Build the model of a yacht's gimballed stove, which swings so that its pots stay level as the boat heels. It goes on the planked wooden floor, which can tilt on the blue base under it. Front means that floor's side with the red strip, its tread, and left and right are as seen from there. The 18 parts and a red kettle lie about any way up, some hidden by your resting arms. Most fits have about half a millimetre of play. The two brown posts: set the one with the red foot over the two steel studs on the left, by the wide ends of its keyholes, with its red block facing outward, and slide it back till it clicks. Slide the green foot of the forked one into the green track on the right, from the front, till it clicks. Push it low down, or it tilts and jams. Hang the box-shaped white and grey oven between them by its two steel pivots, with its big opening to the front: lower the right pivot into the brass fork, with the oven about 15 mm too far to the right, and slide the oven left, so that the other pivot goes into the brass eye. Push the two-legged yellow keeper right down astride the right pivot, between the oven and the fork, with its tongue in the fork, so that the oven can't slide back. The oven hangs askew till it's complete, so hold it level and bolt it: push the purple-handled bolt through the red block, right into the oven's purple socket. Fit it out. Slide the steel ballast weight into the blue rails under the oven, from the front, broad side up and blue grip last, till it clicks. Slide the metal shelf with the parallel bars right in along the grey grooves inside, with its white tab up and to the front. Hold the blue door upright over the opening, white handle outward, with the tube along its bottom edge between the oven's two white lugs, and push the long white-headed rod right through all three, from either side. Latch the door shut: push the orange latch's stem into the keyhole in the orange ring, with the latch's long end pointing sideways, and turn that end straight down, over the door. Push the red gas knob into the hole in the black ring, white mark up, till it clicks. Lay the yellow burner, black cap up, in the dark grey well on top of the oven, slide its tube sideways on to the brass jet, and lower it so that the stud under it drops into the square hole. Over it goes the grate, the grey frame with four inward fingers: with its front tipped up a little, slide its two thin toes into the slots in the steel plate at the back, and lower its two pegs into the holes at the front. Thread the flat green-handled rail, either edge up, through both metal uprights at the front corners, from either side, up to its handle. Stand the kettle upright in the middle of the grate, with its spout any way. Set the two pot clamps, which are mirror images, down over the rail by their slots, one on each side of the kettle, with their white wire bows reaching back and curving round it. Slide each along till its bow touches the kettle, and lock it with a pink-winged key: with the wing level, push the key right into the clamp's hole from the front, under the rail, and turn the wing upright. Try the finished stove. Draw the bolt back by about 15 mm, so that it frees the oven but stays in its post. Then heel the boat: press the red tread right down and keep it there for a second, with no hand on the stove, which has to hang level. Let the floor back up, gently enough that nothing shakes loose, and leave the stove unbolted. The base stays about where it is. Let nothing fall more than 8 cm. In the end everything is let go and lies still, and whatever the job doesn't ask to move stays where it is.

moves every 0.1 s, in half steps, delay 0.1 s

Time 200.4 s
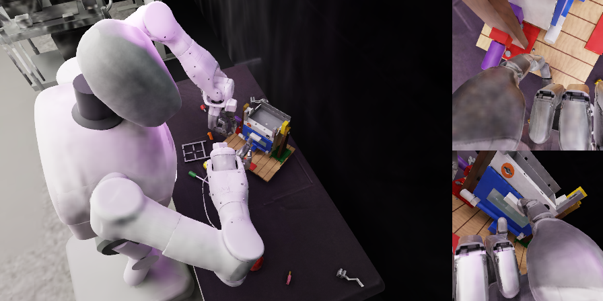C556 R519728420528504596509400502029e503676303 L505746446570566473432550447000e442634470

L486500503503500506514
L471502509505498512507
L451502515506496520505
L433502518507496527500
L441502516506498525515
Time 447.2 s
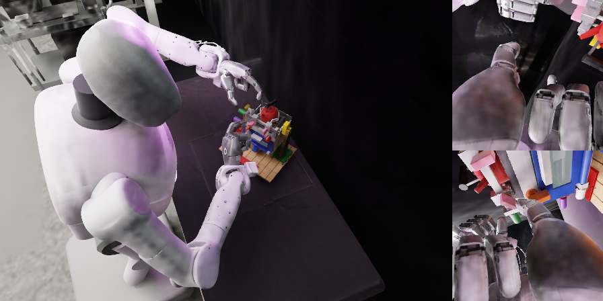C556 R516713426563502578533590472027e475711303 L515687434527554420596475515068e408652489

hold
hold
hold
hold
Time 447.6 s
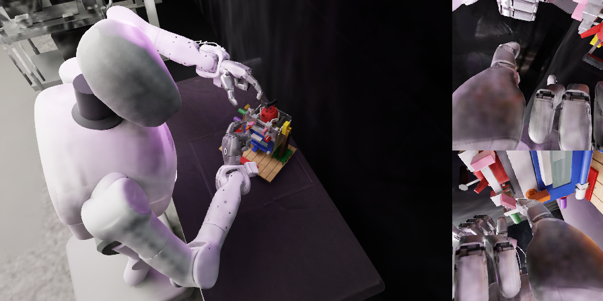C556 R516713426563502578533590472027e475711303 L515686434527554420596474515068e408652489

R503500506500500500493
R505500508498502500493
R505500510e477518514
R505500508e469524517
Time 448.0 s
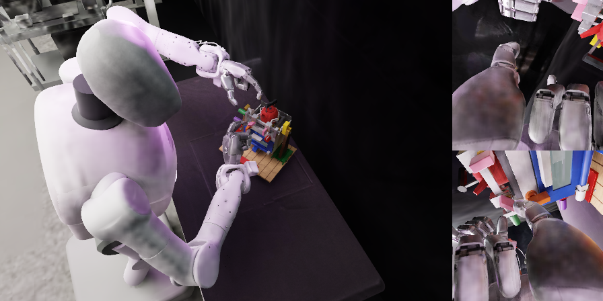C556 R517713427563502577532590471019e475711304 L515686434527554420596474515068e408653489

R503500508
R505498508500502500500
R503498506e475516514
R502500504e468520517
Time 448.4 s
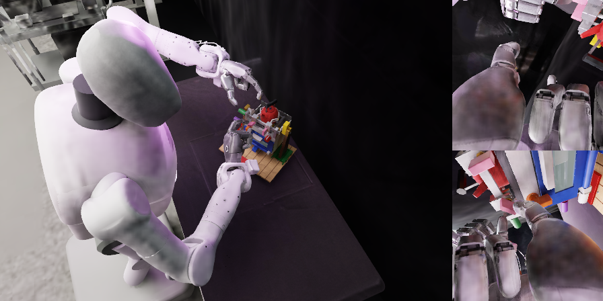C556 R518713428564503577532590470019e471714307 L515686434527554420596475515068e408653489

R503502506498500502500
R505500508
R505498506e478514518
R505498506500502500500e470516521
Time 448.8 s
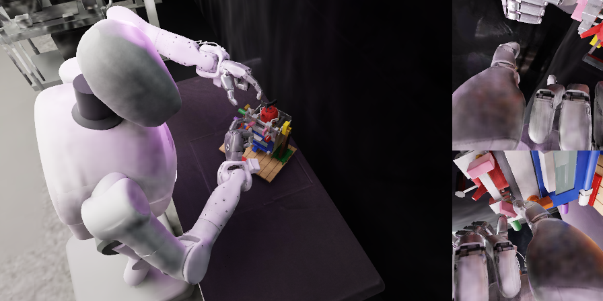C556 R519713429564504576531590469019e468716309 L515686434527554420596475515068e408653489

R501500508
R503500508
R505500506498502500500
R502498504e483508512
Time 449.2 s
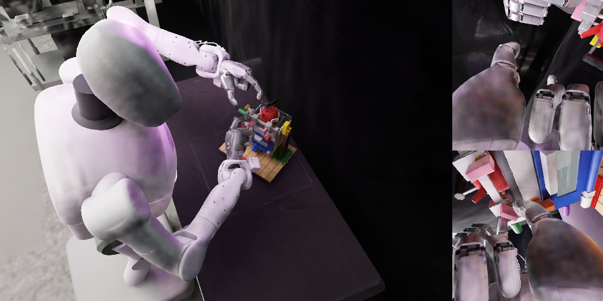C556 R520713430565504576531590468019e464718312 L515686434527554420596475515068e408653489

R500498502500500500493e483508512
R498500502502500502493
hold
hold
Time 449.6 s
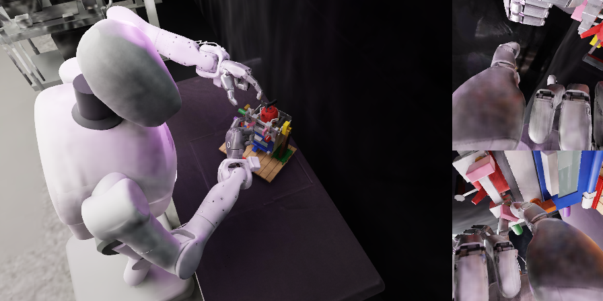C556 R520713431566505575530590468012e462719314 L515686434527554420596475515068e408653489

hold
hold
R500500500500500500488
R500500500500500500488
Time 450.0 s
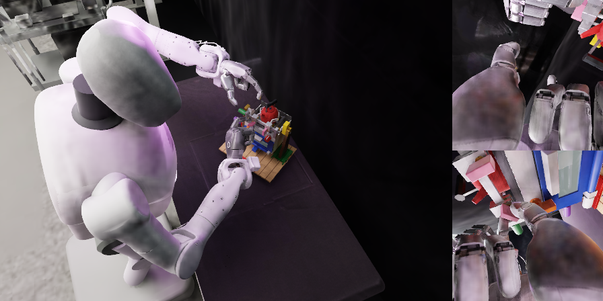C556 R520713431566504575530590468009e462719314 L515686434527554420596475515068e408653489

hold
hold
hold
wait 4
R502502500505500487498
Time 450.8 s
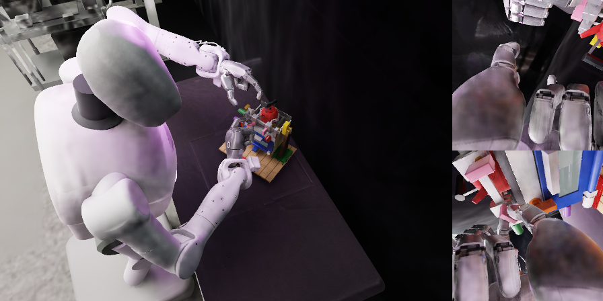C556 R520713431566504575530590469005e462719314 L515686434527554420596475515068e408653489

R506506499510500475498
R506502501500500476498
R502500502488500479498
R502500500484502479498
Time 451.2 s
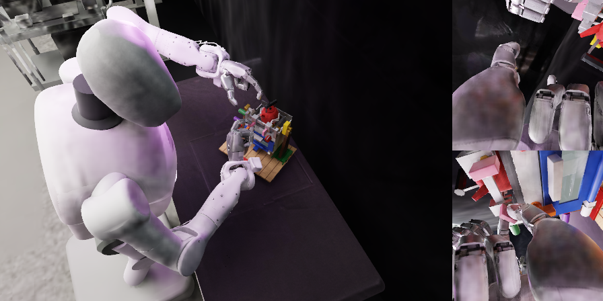C556 R521714431565494575543585469005e464719315 L515686434527554420596475515068e408653489

R502500498484502479498
R502500498484500479498
R502500500484500481498
R502500500484500481498
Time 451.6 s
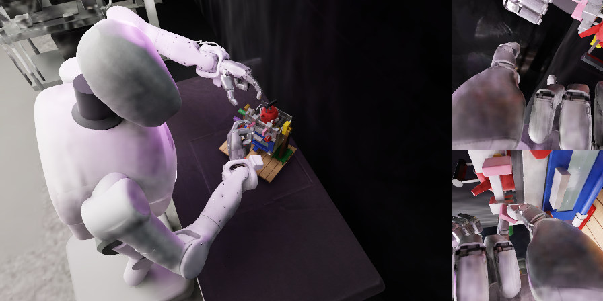C556 R521714431565493576555573460005e467717313 L515686434527554420596475515068e408653489

R502500500484500479498
R502500500484502479498
R502500500484502479498
R502500500484500479498
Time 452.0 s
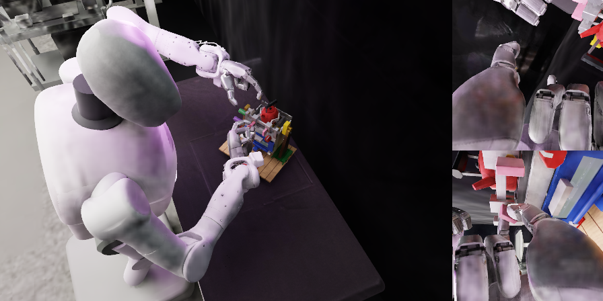C556 R521714431564492577565559452005e469716311 L515686434527554420596475515068e408653489

R502500500484500479498
R502500500484500479498
R502500500484502479498e525484486
R502500500484502479498e525482486
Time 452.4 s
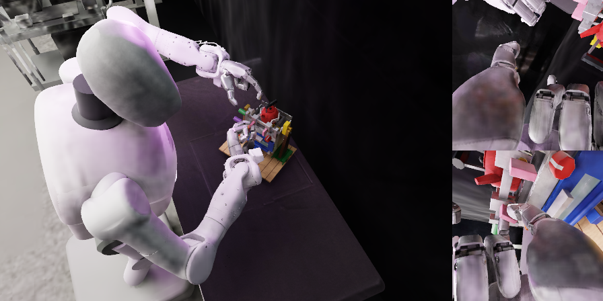C556 R521714431563492578573542446004e472714309 L515686434527554420596475515068e408653489

R502500498484500479499
R502498498484500479499
R502498500484500481499
R502500500484502481499
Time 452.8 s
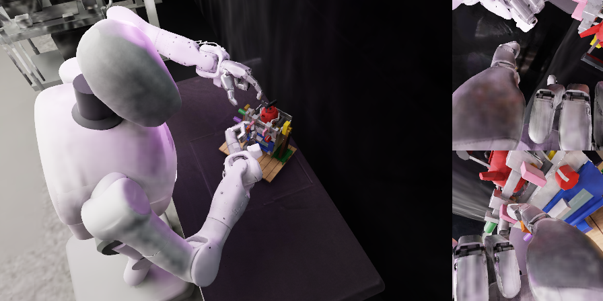C556 R521714430561492578578524442004e476711306 L515686434527554420596475515068e408653489

R502500500484502479499
R502500500491500487499
hold
hold
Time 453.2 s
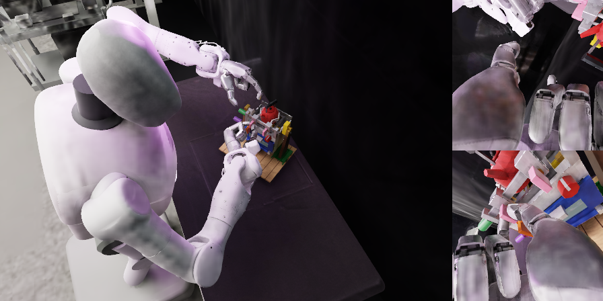C556 R521714430561492579579511440004e478710306 L515686434527554420596475515068e408653489

hold
R500496498500500500528
R498494496500500500528
R486494481500500500519
R477498468
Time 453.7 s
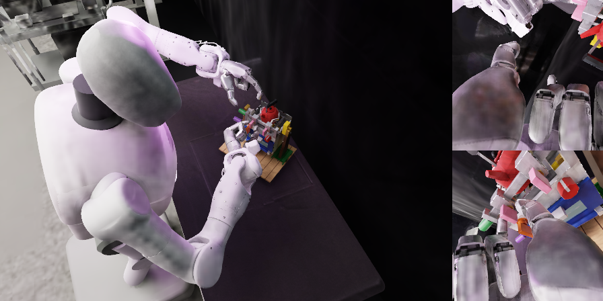C556 R521713429561492579579510440026e477710304 L515686434527554420596475515068e408653489

R474502464
R475504466
R486502481
R496500496
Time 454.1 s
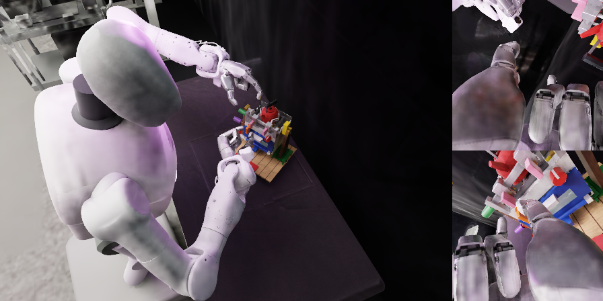C556 R516714423561492579579510440027e474709297 L515686434527554420596475515068e408653489

hold
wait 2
L487506507499492506500
L473510515497484512500
L451522531494466523491
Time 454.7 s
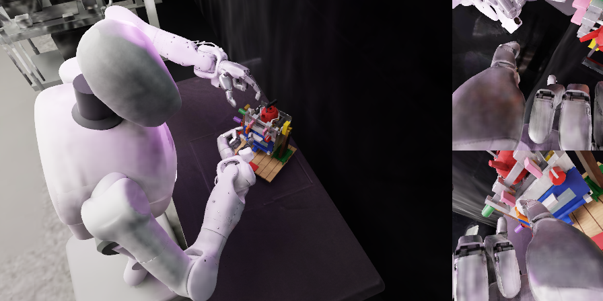C556 R516714423561492579579510440027e474709297 L513688435528554421596478519068e404652489

L434532543491454533491
L445552552491452535500
L461570554493456533500
L485584552495466527493
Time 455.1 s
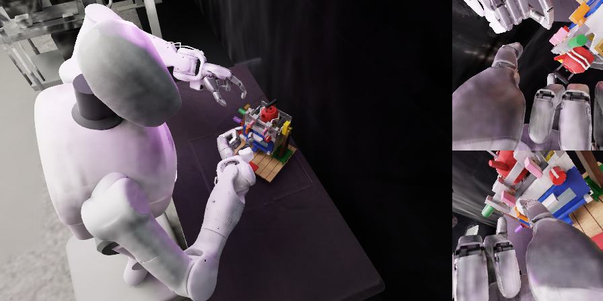C556 R516714423561492579579510440027e474709297 L502697444539558429587501549061e390651490

L505590548498474520493
L512594545498476520488
L514596545496476520492
L516596543498478520488
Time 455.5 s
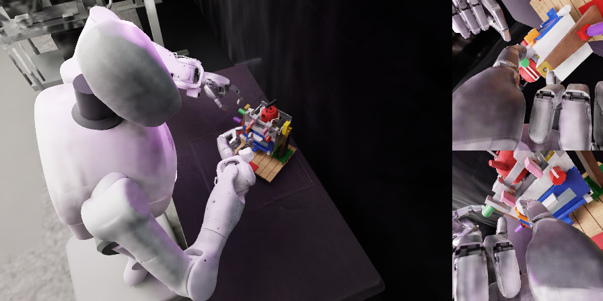C556 R516714423561492579579510440027e474709297 L503716454543563436574516566047e391654490

L514594543498478520492
L511570531498484516493
L508546519499490510500
L505522508498494504500
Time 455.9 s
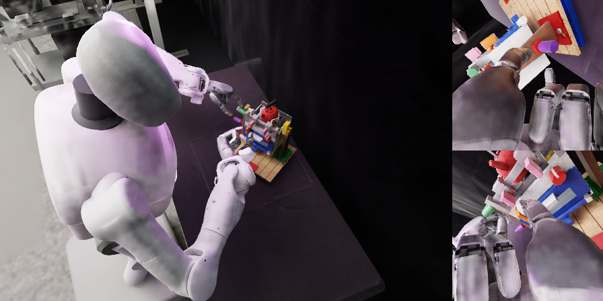C556 R516714423561492579579510440027e474709297 L505733462543568441561526575034e399658490

L500506500
hold
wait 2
L504506498
L507512493
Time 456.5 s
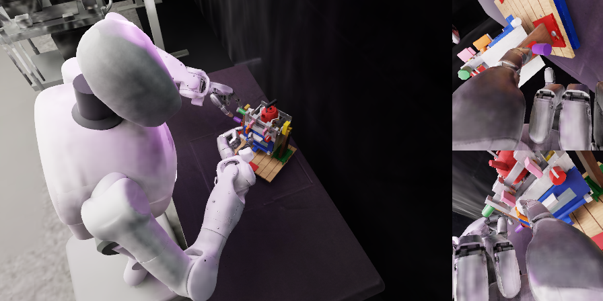C556 R516714423561492579579510440027e474709297 L506735463543568441560527576033e400659489

L507512489498500502500
L505512489
L503510492
L503508494498500500492
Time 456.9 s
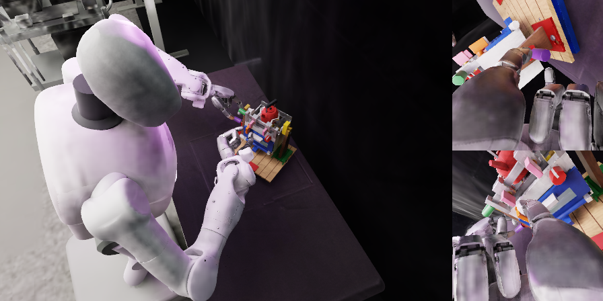C556 R516714423561492579579510440027e474709297 L507737461543568441559528575033e402660489

L505508493496500500492
L505508493
L503506494
L503506494
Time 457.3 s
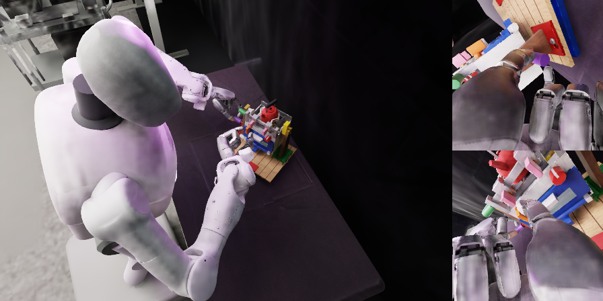C556 R516714423561492579579510440027e474709297 L508739460543568440559529575024e404661489

L504506496
L504506496498500500500
L504506496
L502504496
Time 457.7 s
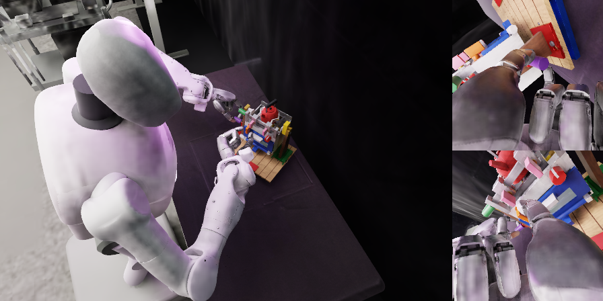C556 R516714423561492579579510440027e474709297 L508740459543567440559530575024e405662488

hold
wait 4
L500500498500500502485
L500500498500500502485
L500500500500500500495
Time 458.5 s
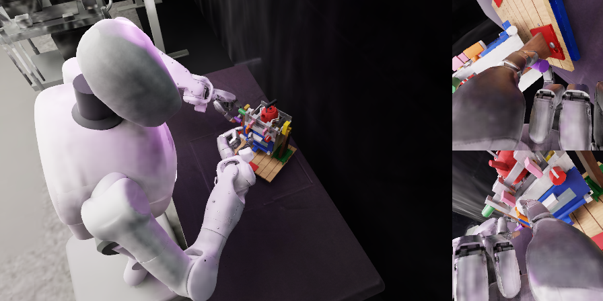C556 R516714423561492579579511440027e474709297 L508741459542567440559530575016e405662488

hold
hold
L498500502500500500504
L496500502
L494500505
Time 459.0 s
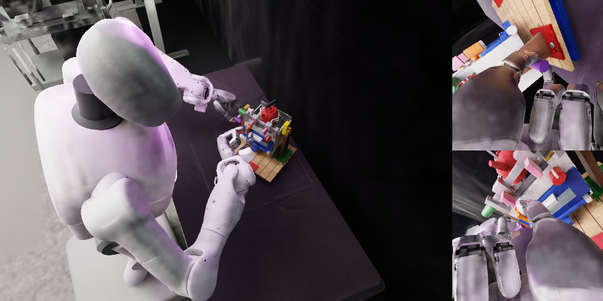C556 R516714423561492579579511440027e474709297 L508741459542567439559530575016e405662488

L494500505
L494500505
L494500505
L494500505
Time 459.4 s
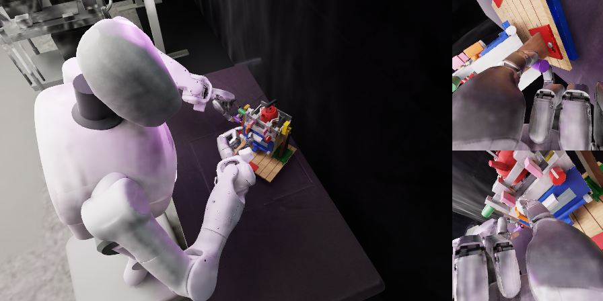C556 R516714423561492579579511440027e474709297 L507741460542567439559530575015e404662488

L496500502
hold
hold
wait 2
L498500502500500500526
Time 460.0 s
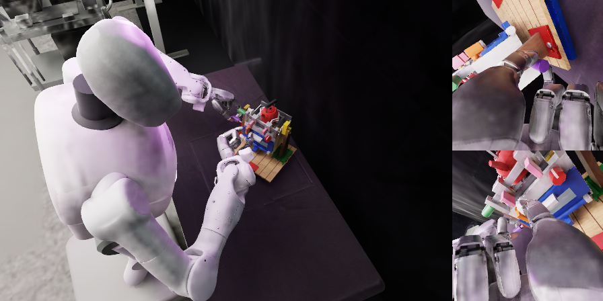C556 R516714423561492579579511440027e474709297 L507741460542567439559530575015e404662489

L496500504500500500526
L498484504500500500515
L502468502
L506460501
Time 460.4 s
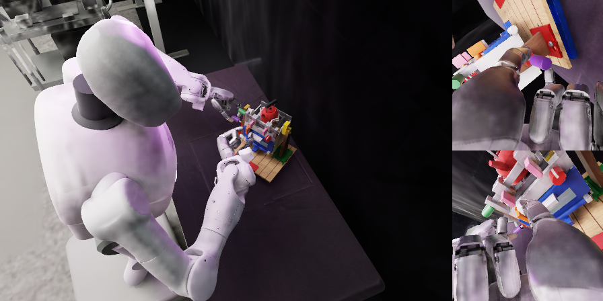C556 R516714423561492579579511440027e474709297 L506739460542567439559530575035e403661489

L506460501
L504476502
L502494502
hold
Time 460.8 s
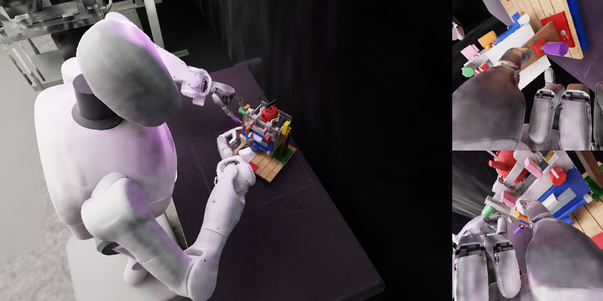C556 R516714423561492579579511440027e474709297 L507732460542567439559530575035e401658489

hold
R502512498497506508500 L493486513
R501522494496512517500 L488474525
R501544490491524529500 L477448548
R503562486488534539500 L468428565
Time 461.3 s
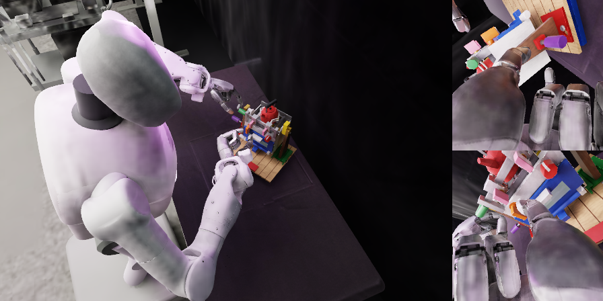C556 R516717422567500574573516434027e472711297 L505728464542567439559531575036e397657490

R501560488488532539482 L473440557
R501554488487530535482 L483460536
R501554488487530535481 L492482517
R501554488490530537490 L498494504
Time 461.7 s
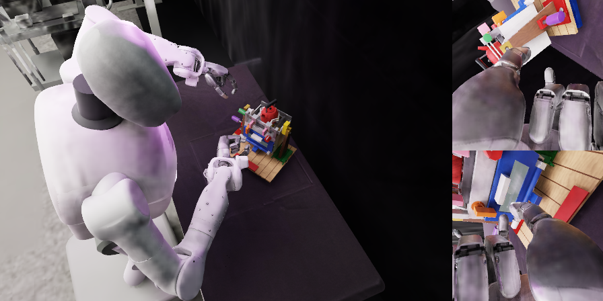C556 R516730419579528555549526417005e464716300 L500718473542567439559530575036e388652490

R501560488488532539500
R501568488486534544500
R499570492491524529500e494506519
R500570496495512513500e501500506
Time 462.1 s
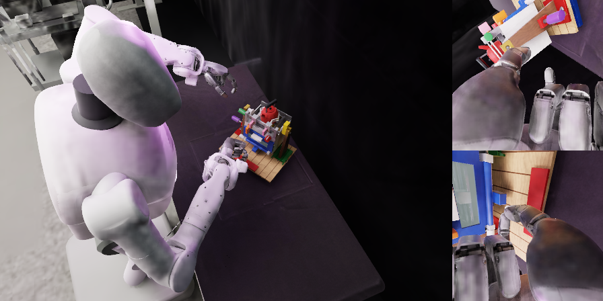C556 R516744416577554533520529406000e458719305 L500717474542567439559530575036e387652490

R502540496498504504500
R500508500
hold
hold
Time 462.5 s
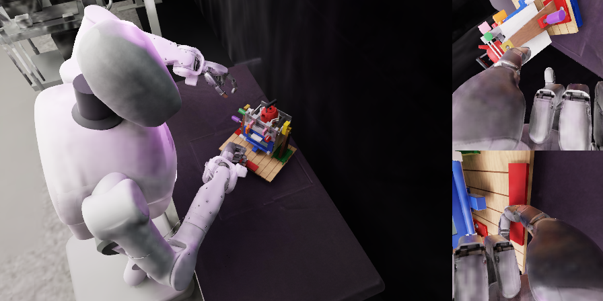C556 R516751416576558530516528405000e458720306 L500717474542567439559530575036e387652490

hold
R500500500
R500502502
R500504502
R500504500
R500506500
R498506498
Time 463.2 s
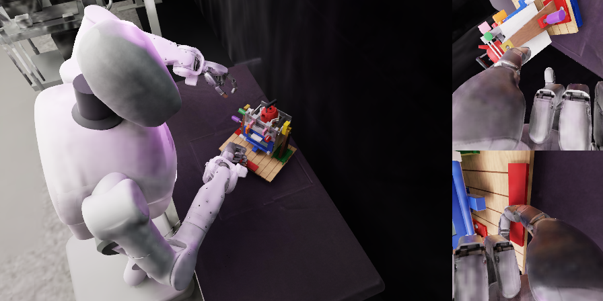C556 R517752416576558530516528405000e458720306 L500717474542567439559530575036e387652490

R498508498
R498510498
R498510498
R498510498
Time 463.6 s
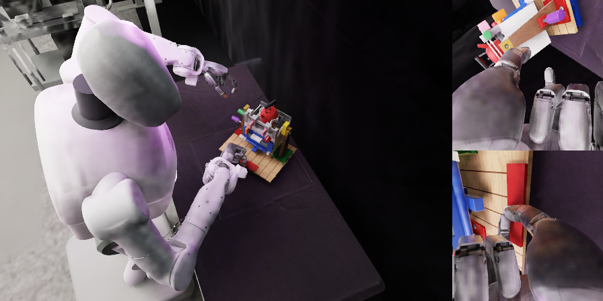C556 R517752416576557530516529406000e458720306 L500717474542567439559530575036e387652490

R498510498
R498512498
R498512498
R498510498
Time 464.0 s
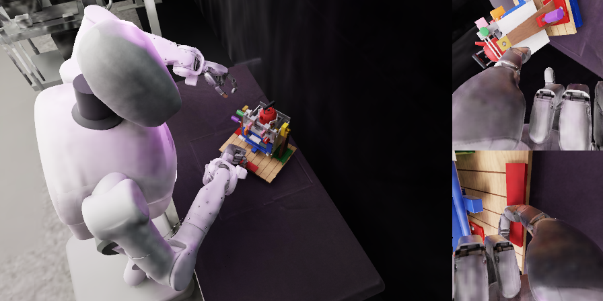C556 R517753415576557530516529406000e458720306 L500717474542567439559530575036e387652490

R498510498
R498512498
R498510498
R498508498
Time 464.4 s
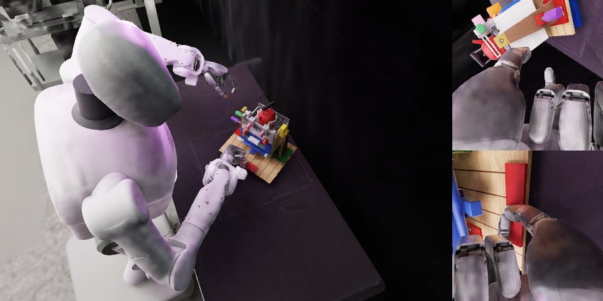C556 R516755415576557530516529406000e458720306 L500717474542567439559530575036e387652490

R498510498
R498512498
R498510498
R498508498
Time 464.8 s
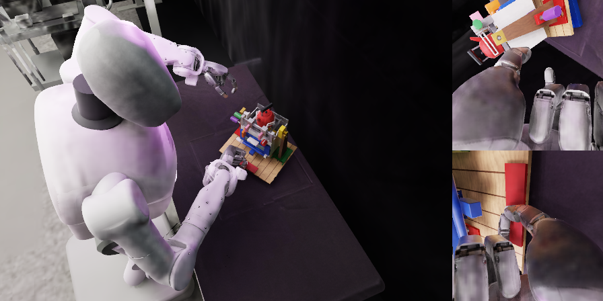C556 R516756415576557530516529406000e458720306 L500717474542567439559530575036e387652490

R498508498
R498506498
R498506498
R498506498
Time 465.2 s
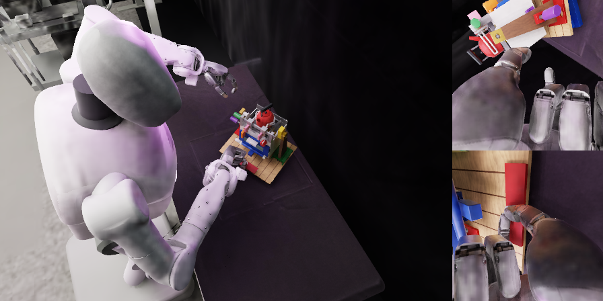C556 R516756415576557530516529406000e458720306 L500717474542567439559530575036e387652490

R498504498
R498504498
R498504498
R498504498
R498504500
R498504500
R498504498
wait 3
R498506500
R498508500
R500508500
R500508500
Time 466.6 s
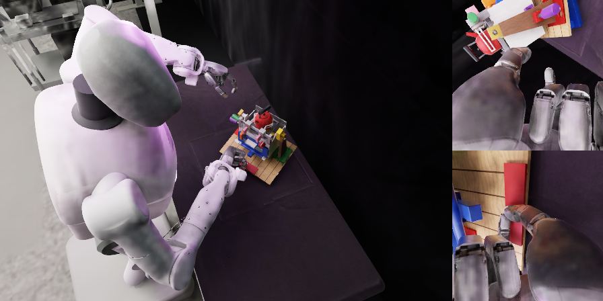C556 R516757415576557530516528405000e458720306 L500717474542567439559530575036e387652490

R500504500
R500500500
R500500500
R504496504
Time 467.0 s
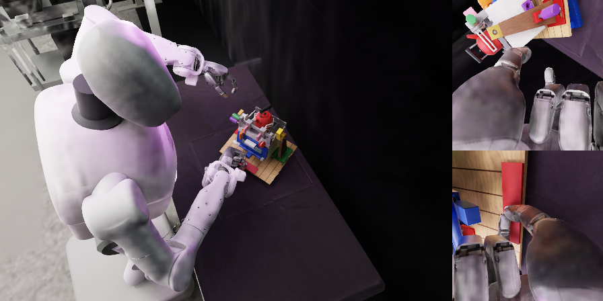C556 R516757415576558530516528405000e457720305 L500717474542567439559530575036e387652490

R502480502
R507472505
R504480504
R502494502
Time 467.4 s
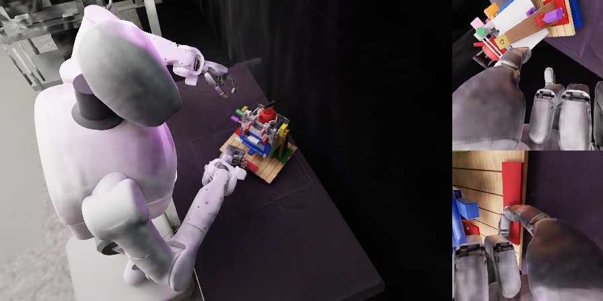C556 R516754415576558530516528405000e458720305 L500717474542567439559530575036e387652490

hold
hold
hold
hold
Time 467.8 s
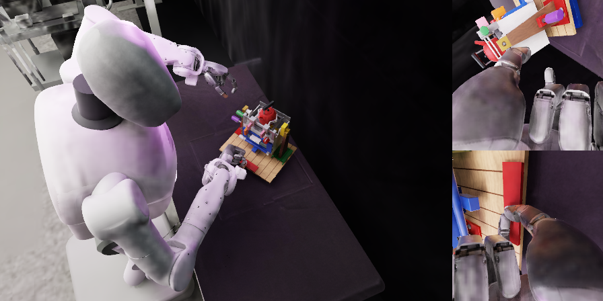C556 R516754415576558530516528405000e458720306 L500717474542567439559530575036e387652490

hold
hold
hold
hold
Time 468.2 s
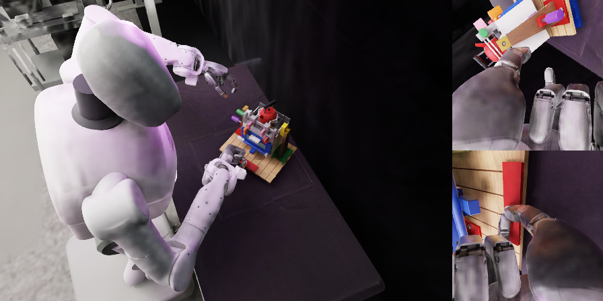C556 R516754415576558530516528405000e458720306 L500717474542567439559530575036e387652490

hold
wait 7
R502500500
R502502500
R502504500
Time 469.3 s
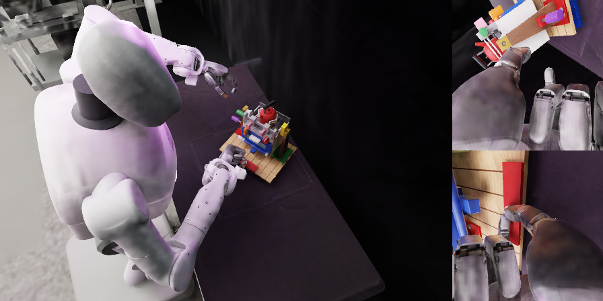C556 R516754415576558530516528405000e458720306 L500717474542567439559530575036e387652490

R502506500
R502508500
R502504500
R502504500
